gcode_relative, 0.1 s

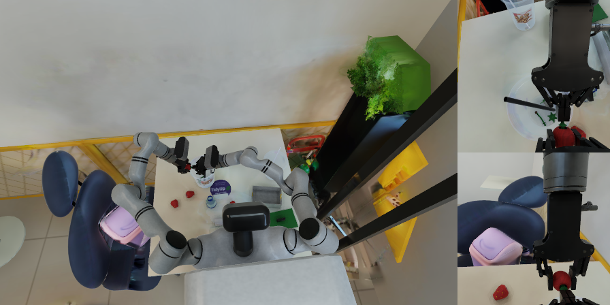R 419 181 236, 22 78 -58, 98 -16 16, 3. L 426 217 230, 9 -35 -93, -98 16 -15, 31. Camera -148 41 1277, 52 -3 -85, -9 -100 -2

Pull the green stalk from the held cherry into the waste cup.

T1 G91 G1 X-1.1 Y-5.1 Z1.5 A0.0 B0.0 C0.0 S0.0
T2 G91 G1 X0.0 Y0.0 Z0.0 A0.0 B0.0 C0.0 S0.0
